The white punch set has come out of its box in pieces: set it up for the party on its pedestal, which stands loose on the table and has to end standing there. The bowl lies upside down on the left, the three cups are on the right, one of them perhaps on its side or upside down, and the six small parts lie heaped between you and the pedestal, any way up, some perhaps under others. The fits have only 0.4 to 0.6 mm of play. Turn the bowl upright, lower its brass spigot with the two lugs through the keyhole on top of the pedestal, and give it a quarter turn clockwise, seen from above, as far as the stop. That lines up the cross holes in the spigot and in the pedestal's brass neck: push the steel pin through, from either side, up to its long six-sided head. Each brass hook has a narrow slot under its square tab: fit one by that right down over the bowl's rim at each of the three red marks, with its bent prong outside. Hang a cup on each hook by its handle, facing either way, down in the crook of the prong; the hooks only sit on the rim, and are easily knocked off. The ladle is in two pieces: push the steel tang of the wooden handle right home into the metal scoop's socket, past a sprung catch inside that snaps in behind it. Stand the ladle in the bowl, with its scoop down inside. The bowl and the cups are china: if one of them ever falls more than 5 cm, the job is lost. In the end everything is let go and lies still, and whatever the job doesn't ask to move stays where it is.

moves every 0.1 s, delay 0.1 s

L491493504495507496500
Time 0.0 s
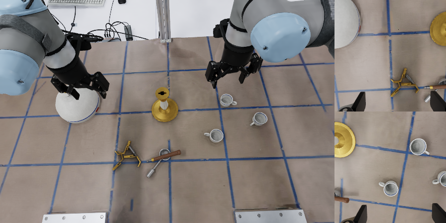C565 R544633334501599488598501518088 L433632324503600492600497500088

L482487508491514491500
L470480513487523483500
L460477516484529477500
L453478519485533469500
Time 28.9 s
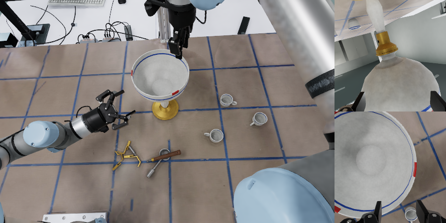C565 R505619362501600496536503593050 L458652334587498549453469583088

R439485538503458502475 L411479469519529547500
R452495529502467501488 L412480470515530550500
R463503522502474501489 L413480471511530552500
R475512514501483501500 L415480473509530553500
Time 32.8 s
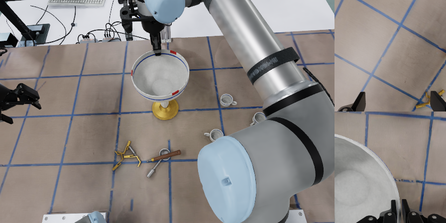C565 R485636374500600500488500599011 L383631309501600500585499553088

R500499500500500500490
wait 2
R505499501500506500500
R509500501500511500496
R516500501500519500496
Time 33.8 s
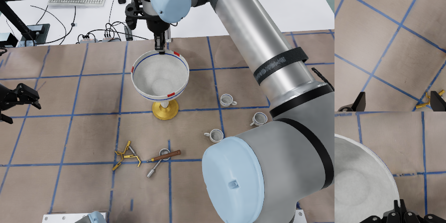C565 R490635374500600500507500600004 L383631309501600500585499553088

R530501494500534500496
R529501491500535500496
R529501489500535500496
R528500487500535500496
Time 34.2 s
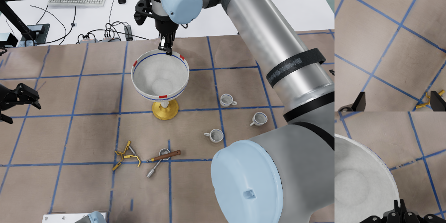C565 R497635373500600500534500594004 L383631309501600500585499553088

R527500485500535500496
R526500483500535500496
R524500481500535500496
R523501479500535500496
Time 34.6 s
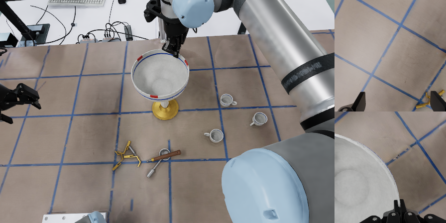C565 R503635370500600499560500580004 L383631309501600500585499553088

R521501478501535500496
R519501476501535500496
R518501475500535500496
R516501474500535500496
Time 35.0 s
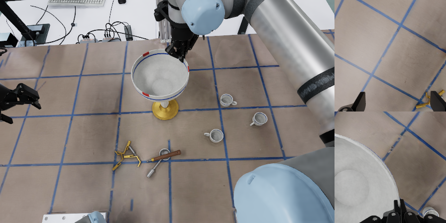C565 R508635365500600500580500560004 L383631309501600500585499553088

R514500473500535500496
R512500472500535500496
R510500471500535500496
R507501471500534500496
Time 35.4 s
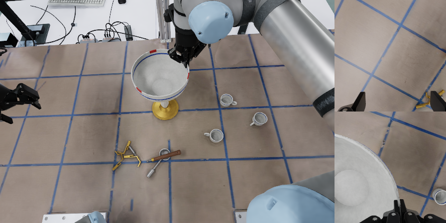C565 R512635358500600500594500534004 L383631309501600500585499553088

R505501472500533500496
R503501475500529500496
R502501478500525500496
R501501484500518500496
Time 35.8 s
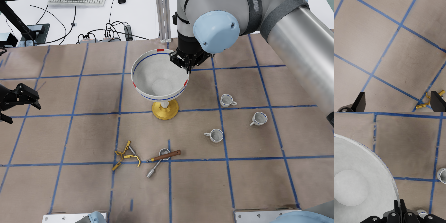C565 R513635352500600500600500507004 L383631309501600500585499553088

R500501490500511500496
R500501494500506500496
R499501497
hold
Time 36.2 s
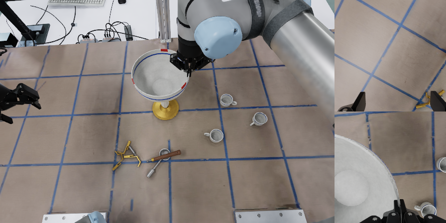C565 R514635349500600500600500496004 L383631309501600500585499553088

hold
hold
hold
hold
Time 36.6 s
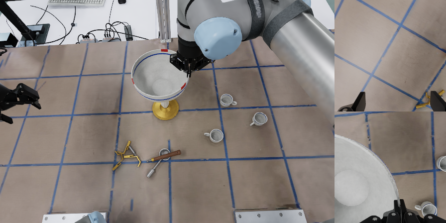C565 R514635349500600500600500495004 L383631309501600500585499553088

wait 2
R500500500500500500514
hold
R500500500500500500520
R500500500500500500520
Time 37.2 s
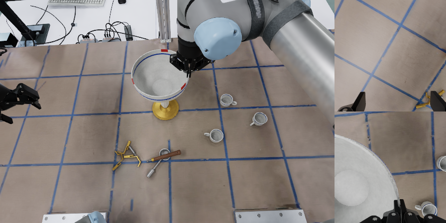C565 R513635348500600500600500495010 L383631309501600500585499553088

R501500500500500500509
R501500500500500500506
hold
hold
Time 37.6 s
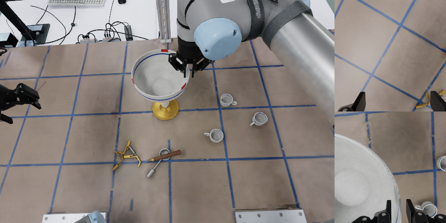C565 R513636348500600500600500495024 L383631309501600500585499553088

hold
R500493501 L508504508498494492500
R500486501 L517508517496488484500
R502476500 L526512525492480475500
R504467499 L533515531490473468500
R514465493 L537516532487467463500
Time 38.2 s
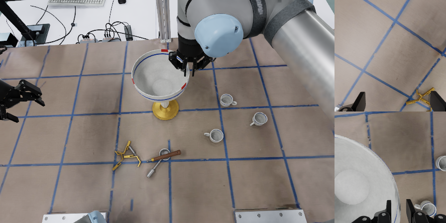C565 R514633348500600500600500495024 L387632312512599498580492560088

R523465487 L538515531485463460500
R540475477 L537514529483460459500
R553485468 L536512527481459459500
R566497459 L534511525479458459500
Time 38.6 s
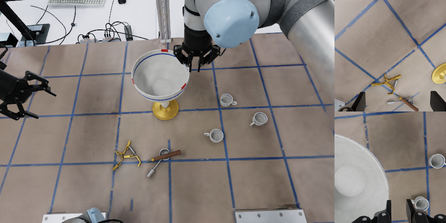C565 R519625346500600500600500495024 L396636320544590495554478581088

R574505454 L532509523478458460500
R579510451500502500500 L530508520477457460500
R582512449 L528508518476457460500
R583514448500504500500 L527506515475458461492
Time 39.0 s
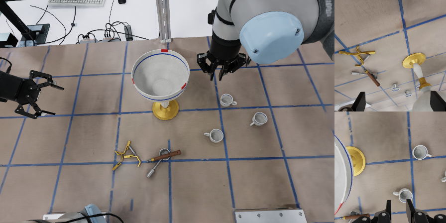C565 R536625336500600500600500494024 L404639325572569502515482597088

R583515447500505500500 L525505514474458461492
R583515447500507500500 L523504512473459461486
R583515447500509500500 L522504510473460460486
R580515449500510500500 L520503508472461460485
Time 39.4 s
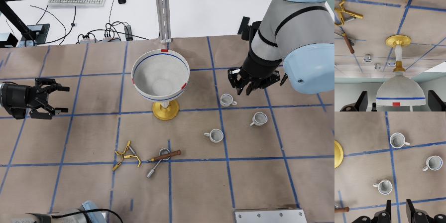C565 R557628324500600500600500490024 L411640328587545518478504597081

R577515450500510500500 L519502506472461460488
R567513456500510500500 L518502503471462460485
R557511462500509500500 L517502501471463460488
R540508473500507500500 L516502499470464459485
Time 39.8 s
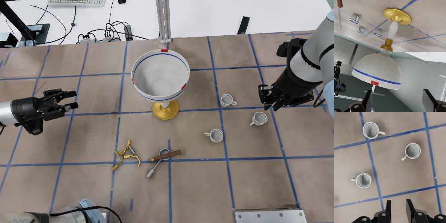C565 R575631312500600500598500482024 L416640330589521540455536582069

R525505483500504500500 L515502497470464459487
R513503490 L514503495469465458486
R506502495 L513504493469466458488
R503501497 L513505490468467457486
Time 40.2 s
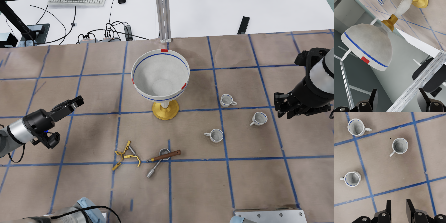C565 R583633307500600500598500478024 L420641330578505562453570554057

R501501499 L512507488468468457488
L512509484467469457485
L511510482466470457488
L511513478465471458485
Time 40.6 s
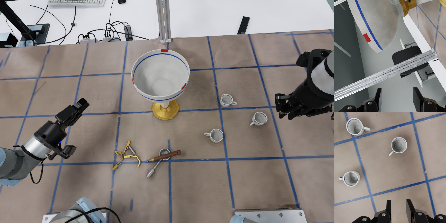C565 R584633307500600500597500478024 L423641327559499581472594521045

L511515476464471458488
L511519472462472459486
L512521469461473460488
L512525465459473461486
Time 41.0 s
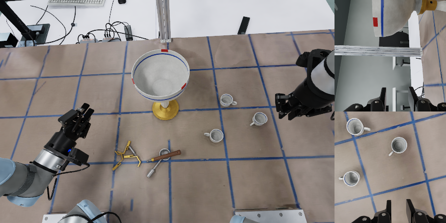C565 R584633307500600500597500478024 L426644322539507592506599489033

L513528461457474463488
L513532456455474466490
L513534451453474469492
L514539444450475475500
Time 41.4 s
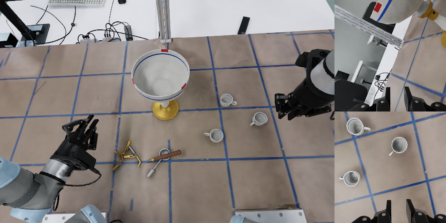C565 R584633307500600500598500478024 L429651314524530592542583462021

L514543439448475479500
L514548431446477487500
L514553425445478494500
L512556421448482503500
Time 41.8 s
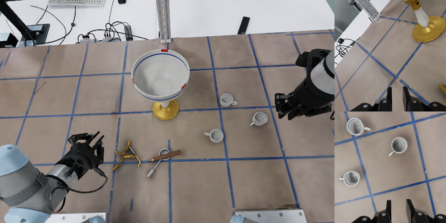C565 R584633307500600500598500478024 L432661300516563576565551444018

L509558419451485510500
L505556429460490514500
L501554439468493516500
L499546458478496514500
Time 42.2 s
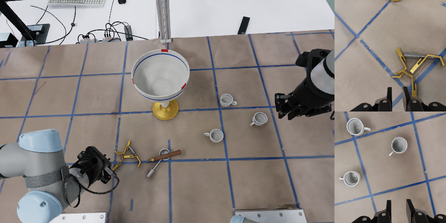C565 R584633307500600500597500478024 L435675281505589546572529436018

L498540474486498511500
L498528486492499507500
L499518494496500504500
L499510497
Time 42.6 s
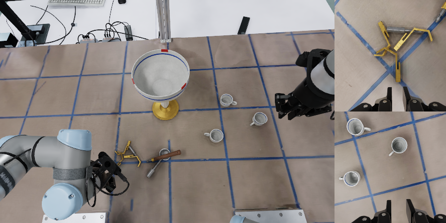C565 R584633307500600500597500478024 L435685273495595532571526434018

L500505498
L500503499
hold
hold
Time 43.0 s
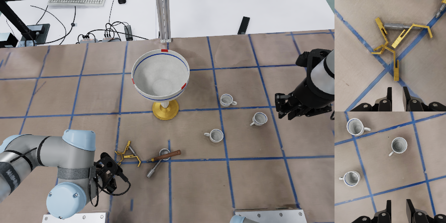C565 R584633307500600500597500478024 L435686273494595531570526434018

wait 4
L500508503
L500517506
L500528509500500501500
L499535511
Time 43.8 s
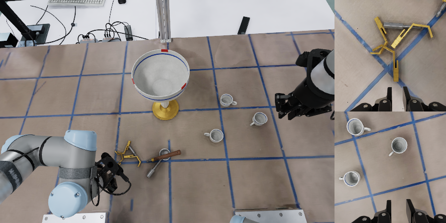C565 R584633307500600500597500478024 L435688273494595531570526434018

L498537511
L498537511
L498531509
L498525508
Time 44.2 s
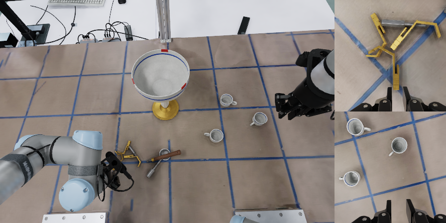C565 R584633307500600500597500478024 L435697276493595531570527434018

L498517505
L499510504
L499505502
L500502501
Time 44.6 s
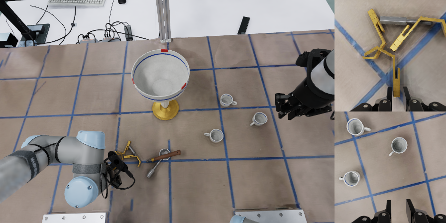C565 R584633307500600500597500478024 L434702277493595531570527434018

L500501501500500501482
L500501500500500501482
L500501500500500501482
hold
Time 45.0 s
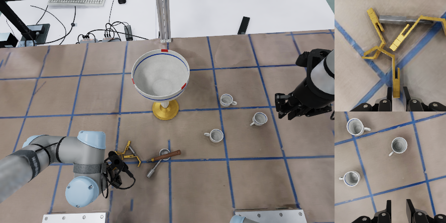C565 R584633307500600500597500478024 L434702277492595531570527434014

L500500501501500500490
L500499501500500500490
L500499501500500500490
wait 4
L500494500
L500487500
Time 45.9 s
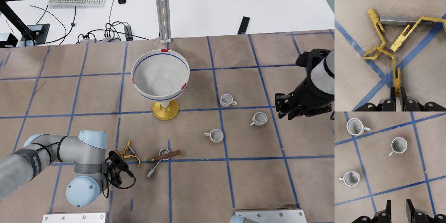C565 R584633307500600500597500478024 L434702278492595531570527434010

L502474502501503500490
L504463504502505500490
L513450510505514502490
L520439515508523503490
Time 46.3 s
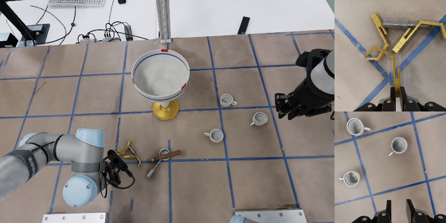C565 R584633307500600500597500478024 L435697278492595531568528433010

L531430522512534505490
L539424527515542507490
L546421531518548510490
L550420534520552512490
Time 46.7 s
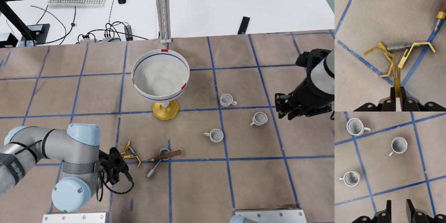C565 R584633307500600500597500478024 L441681283498592540549536421010

L553421535522553514490
L554422536524553516490
L555425536526553517490
L555427536528552519490
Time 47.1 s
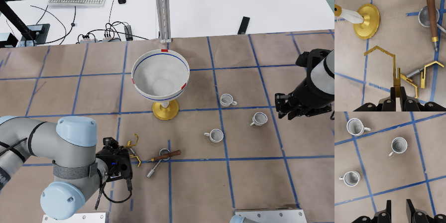C565 R584633307500600500597500478024 L453663292509584554508554416010

L556431537530550520490
L556433537531549522490
L556437537533547523490
L556439537535545524491
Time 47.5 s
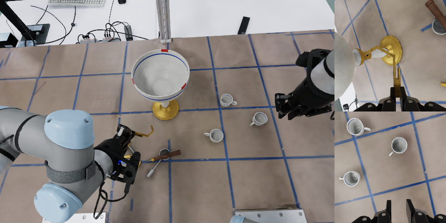C565 R584633307500600500597500478024 L466646301522572566465569437010

L556443537537543525490
L557446537538541526490
L557451538539539527490
L557454538541537528491
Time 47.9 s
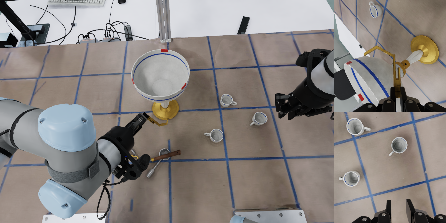C565 R584633307500600500597500478024 L479633310535557575434571477010

L557458538542534529491
L557461537544532529491
L556465537545529530491
L556468537546527530491
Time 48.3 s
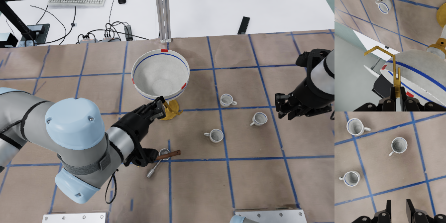C565 R584633307500600500597500478024 L493622319546540579418553521010

L551476535544524528491
L547483533542521526491
L536496527534515521491
L525506522527511516491
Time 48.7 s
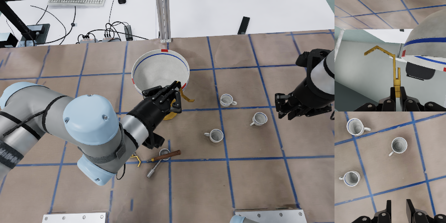C565 R584633307500600500597500478024 L505616328556523580417520552010

L514513515518507510491
L506518510511504506491
L502515506506502503491
L500511504503501502491
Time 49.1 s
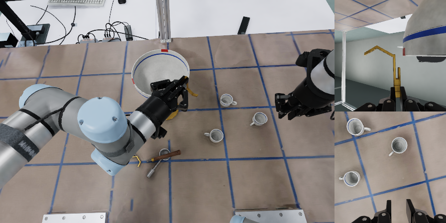C565 R584633307500600500597500478024 L510618332559515579420501560010

L500507502
L500504501
L500502501
hold
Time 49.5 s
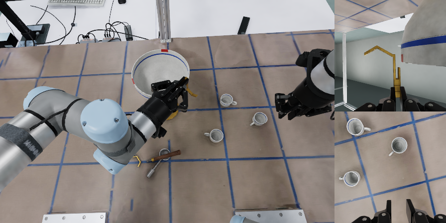C565 R584633307500600500597500478024 L510620333560514579420499560010

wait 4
L499500500
L498500500500499499491
L497500500
L496500501501499499491
L496499501
L496500501502498499491
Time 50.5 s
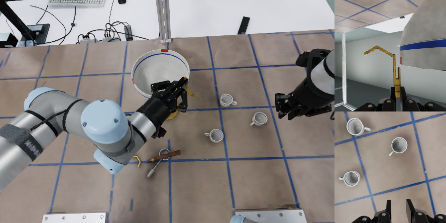C565 R584633307500600500597500478024 L509621333559514579420499560010

L496500501
L496500501
L496500501501498499491
L496500500
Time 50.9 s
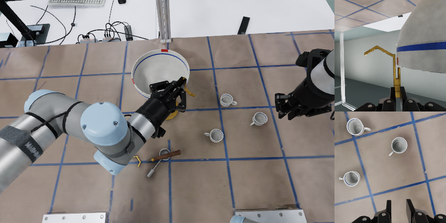C565 R584633307500600500597500478024 L508621333558513580419499559010

L497501500
L498502500
L499502500
L499502500
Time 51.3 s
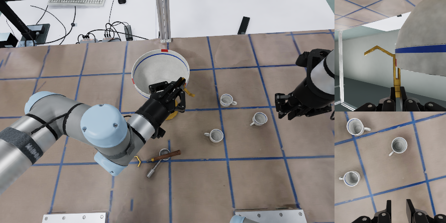C565 R584633307500600500597500478024 L508622333558512581419499558010

L499503500
L500503500
L500504500
L500504500
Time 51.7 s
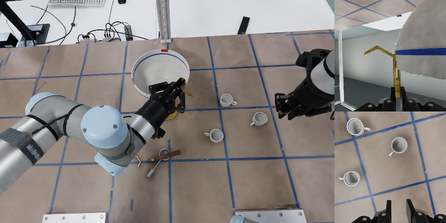C565 R584633307500600500597500478024 L507622333558512581419499558010

L500504500
L500504500
L500504500
L500504500
